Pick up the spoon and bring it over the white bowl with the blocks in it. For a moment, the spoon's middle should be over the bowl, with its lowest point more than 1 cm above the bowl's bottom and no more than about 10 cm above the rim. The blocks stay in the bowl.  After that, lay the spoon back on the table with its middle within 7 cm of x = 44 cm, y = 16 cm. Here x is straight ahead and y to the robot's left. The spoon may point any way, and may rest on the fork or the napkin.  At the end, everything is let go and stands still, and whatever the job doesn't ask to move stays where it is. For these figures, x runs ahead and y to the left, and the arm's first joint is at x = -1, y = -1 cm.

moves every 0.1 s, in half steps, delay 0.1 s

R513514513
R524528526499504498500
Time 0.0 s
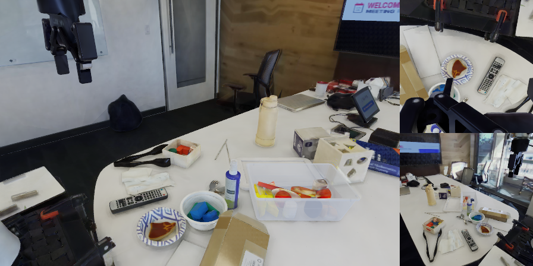C527 R441534368494600498423497564087e356465289

R546556550499508498500
R564578569497512499500
R578600588493516498500
R589614601491520499500
R596622609491524499500
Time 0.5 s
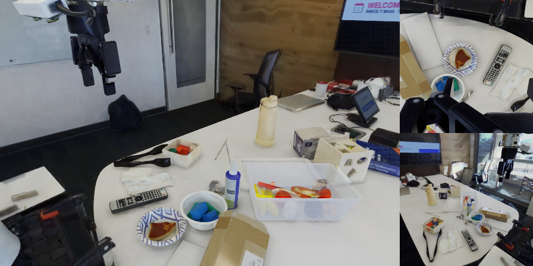C527 R451545378498600499427499568087e365457298

R601622612491528499500
R608618613491530499487
R612618614491530497487
R616618613490530495478
R617620615490532495487
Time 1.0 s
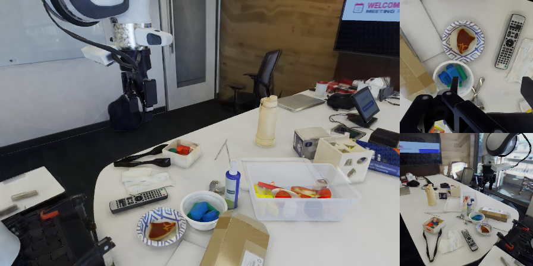C527 R469568399501600495441504581074e394447327

R617622615490532495476
R617624617492530494485
R617626615492528494477
R614630613494528494483
R607640605494526494473
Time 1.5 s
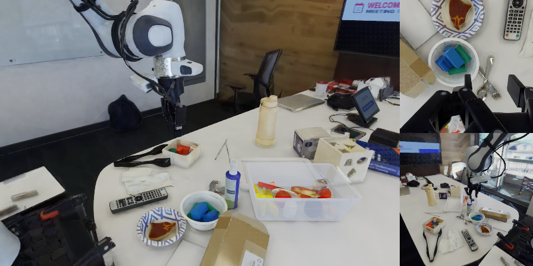C527 R487590418502599490457510590039e421456351

R600648597494524494481
R592662579494518494482
R584672562494514494492
R569668542496508495500
R558660527496504495500
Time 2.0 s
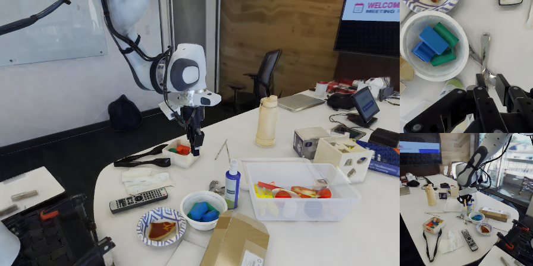C527 R499615430502599488468512594020e438474368

R542628513
R534598507
R525560506
R521530506
R516510505
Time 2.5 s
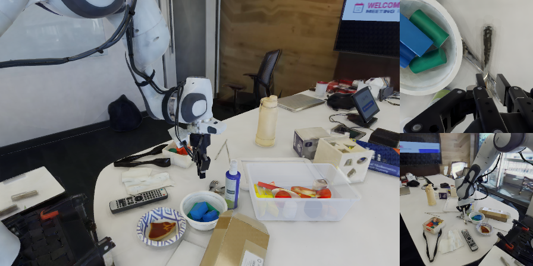C527 R504638432502599487469513594021e446491376

R513502502
R511500501
R509500497
R509500497
R509500497
R509500497
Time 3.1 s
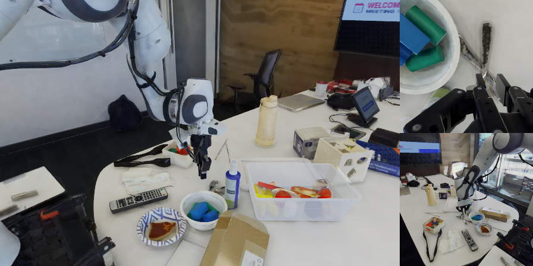C527 R505638433503599487469513594021e447492377

R508502497
R504502499
hold
hold
hold
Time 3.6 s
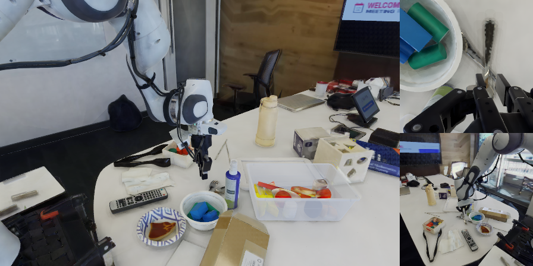C527 R506639432504599486469515594021e446493378

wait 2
R502514506
R505528509
R508550510
R510568509
R508578506
R509582501
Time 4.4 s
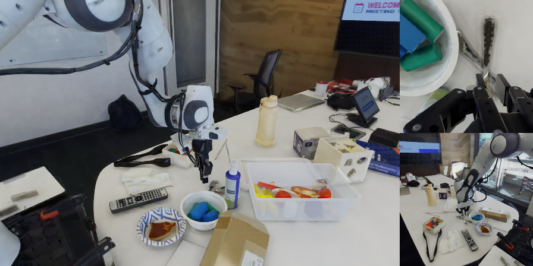C527 R506646433504599486469515594021e448499380

R508572499
R508560499
R507540502
R506524504
R506512504
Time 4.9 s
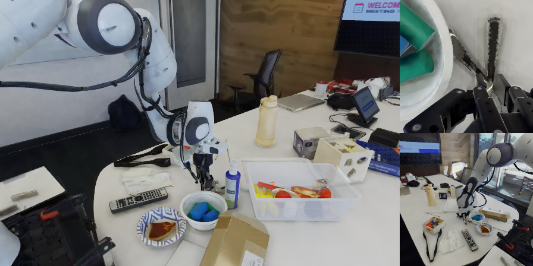C527 R507658432504599486469515594021e450507382

R503504503
hold
hold
hold
hold
R500500500500500500479
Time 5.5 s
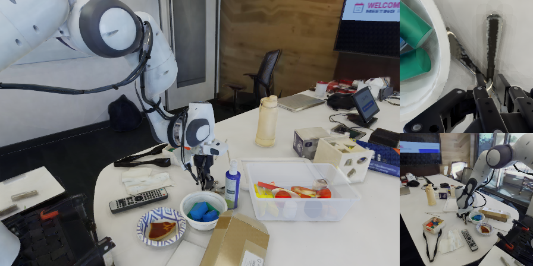C527 R508658433505599486469514594021e450509382

R500500500500500500479
R500500500500500500483
R498500501501500502490
R498500501501500502490
R500500500501500502490
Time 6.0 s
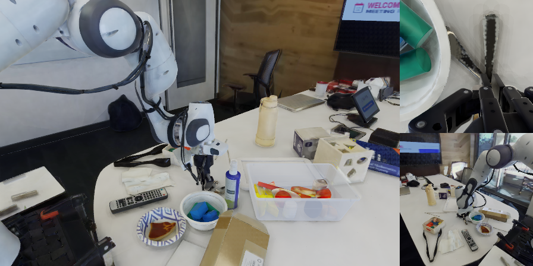C527 R508658433505599486469515594009e450509382

hold
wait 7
R496500501
R494500502
R494500502
R496500501
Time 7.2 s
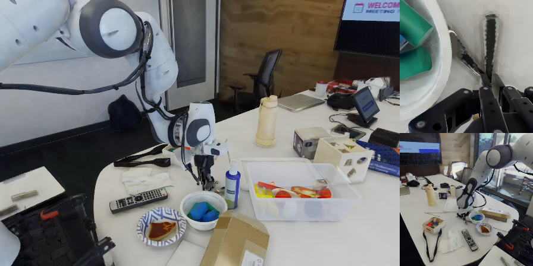C527 R508658433504599487469514594009e450509382

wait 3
R496486499
R494470500
R489440504
R484410503
R475374496503496501490
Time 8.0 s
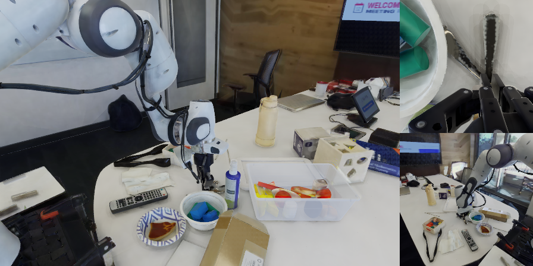C527 R508655434504599487469513594009e450505380

R463350483507492502490
R442358448512486504490
R426374413515482508490
R428416374517480507490
R434450349517482507490
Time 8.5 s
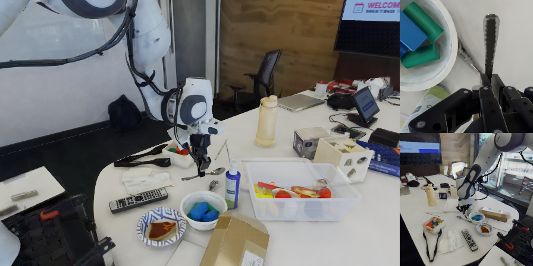C527 R503636432502600493461507592009e448489374

R456476346513488502490
R475488358511492501490
R489490392506496498490
R495488422505498496490
R497484454504498494490
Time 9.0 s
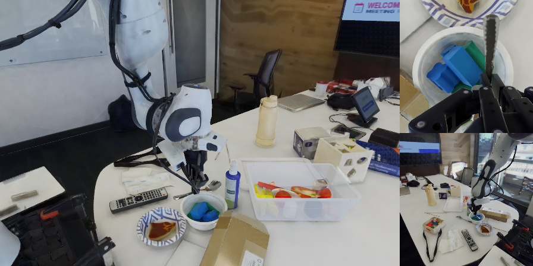C527 R499635406498600498456501590009e450479360

R497482473503498495490
R497480484
R497480491
R497480492503500495491
R497480492
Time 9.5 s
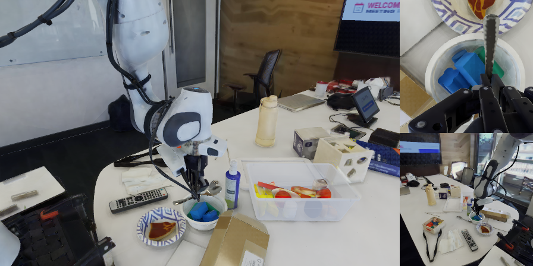C527 R499635402498600499455500589009e450478357

R497480492
R499482492
R499488492
R500494494
R503500495
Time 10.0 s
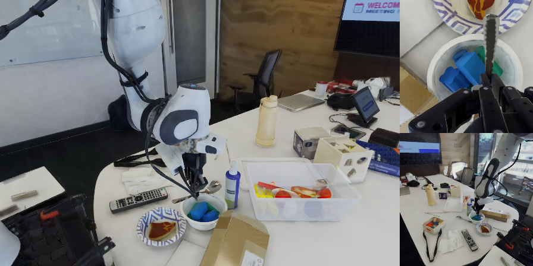C527 R498633402499600500455500589009e449476357

R504502499
R504504501
R503504501
R503504503
R503504503
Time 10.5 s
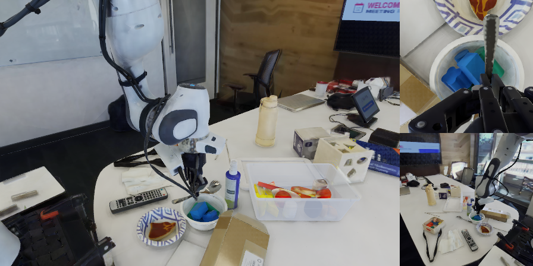C527 R498633401500600500455500589009e449475356

R503504503
R503504503
R501504504
R501504504
R501504504
R501504504
R501504504
R501504504
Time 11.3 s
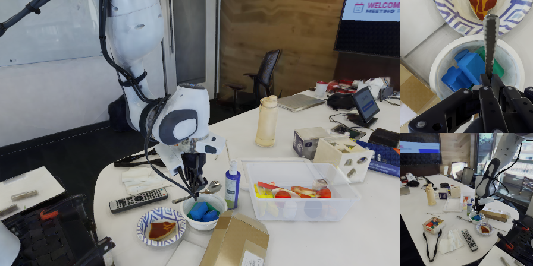C527 R498633401500600500455500589009e449475356

hold
hold
hold
hold
hold
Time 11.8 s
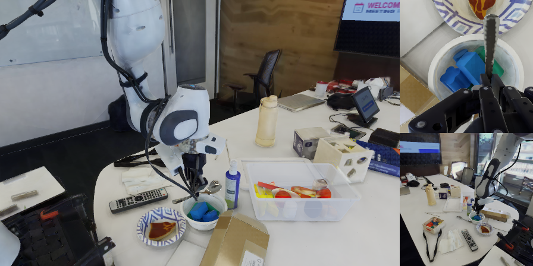C527 R498633402500600500455500589009e449476357

hold
R484498510
R469496521
R442494541
R419492555
R394488567
R381484574499500503491
R373478574
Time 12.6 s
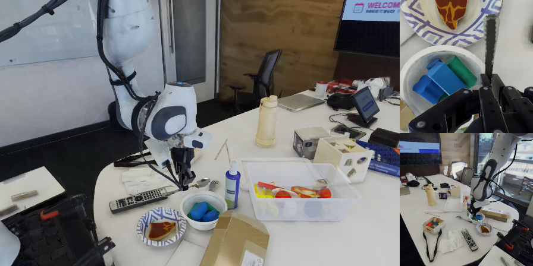C527 R487634412500600500455500589009e445476363

R375474574
R374472572499502503491
R374472572
R376484569497504505491
R377494567497504505491
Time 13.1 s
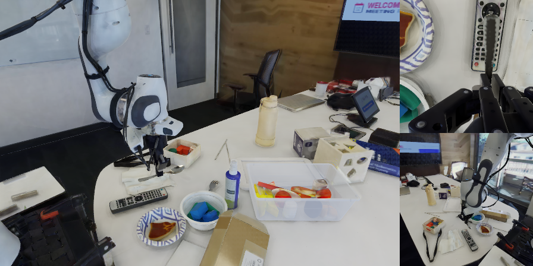C527 R464633430499600500454500589009e434475373

R396536554496504506491
R415574543496504506491
R451604525497504505491
R481622513
R502612506
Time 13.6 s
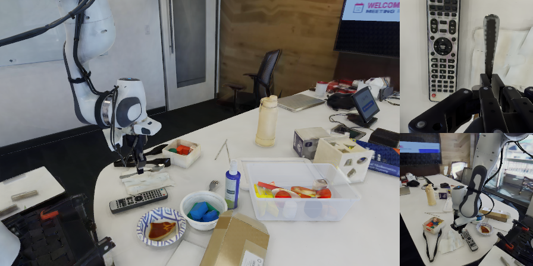C527 R445643440498600498453500588009e427481384

R508594504
R509562508
R505536509
R501516510
R498506507
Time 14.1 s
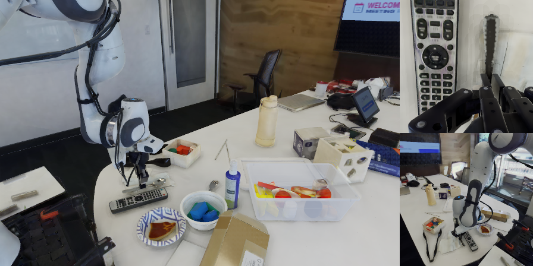C527 R446655440497600498454500589009e430492390

R497500505
hold
hold
hold
hold
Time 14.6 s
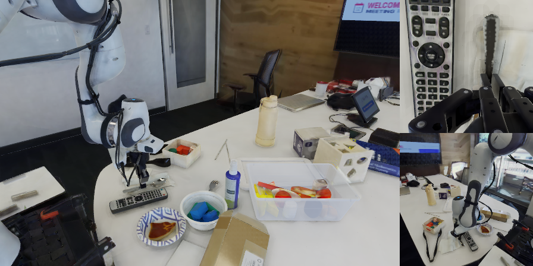C527 R446656441497600499455500589009e430493390

hold
hold
hold
hold
hold
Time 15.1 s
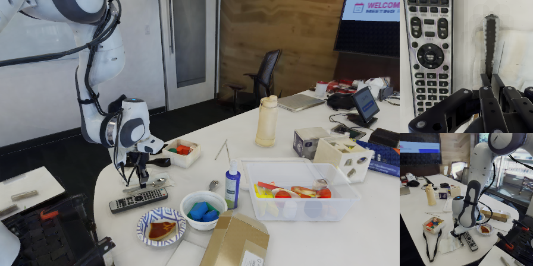C527 R446656441497600499455500589009e430493390

hold
R499500498498500501514
R499500498498500501514
R499500498498500501514
R499500498498500501506
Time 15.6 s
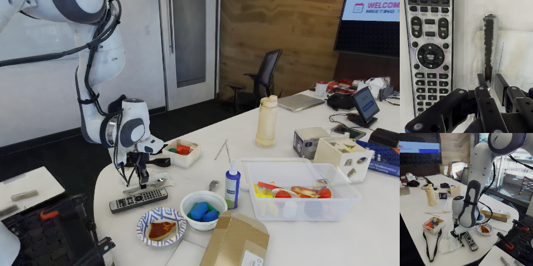C527 R446656441497600499455500589020e430493390

hold
hold
hold
hold
hold
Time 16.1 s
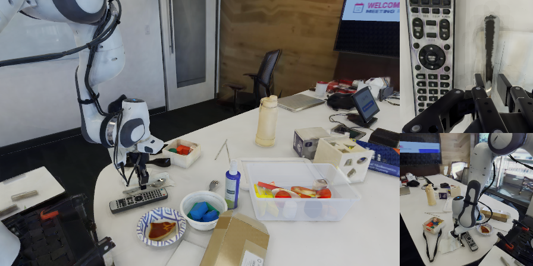C527 R446656440497600498455500589023e430493390

hold
hold
R500472500
R500448500
R500402500500500500540
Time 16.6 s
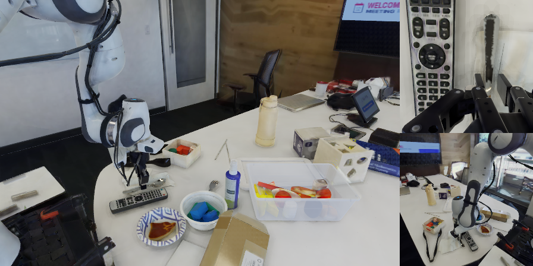C527 R446655441497600498455500589023e429491390

R497366497500500500540
R492360490500500500540
R490370482501500502540
R490406476501500502540
R491440473501500502536
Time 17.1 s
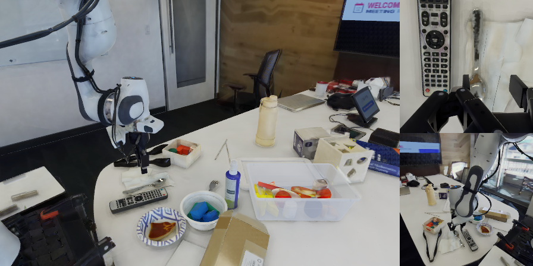C527 R447637444498600498455501589056e426479383

R492470475501500502527
R493484479501500502519
R492490484501500502511
R496490487
R497490491
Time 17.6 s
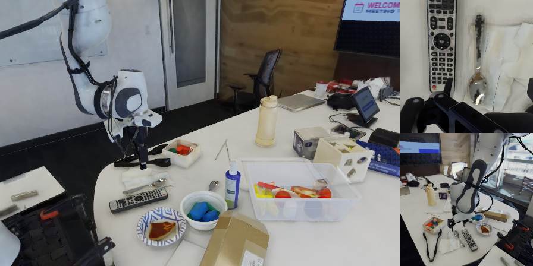C527 R447632442498600498455501589087e424474380

R497490491
R497490492
R498492494
R499494498
hold
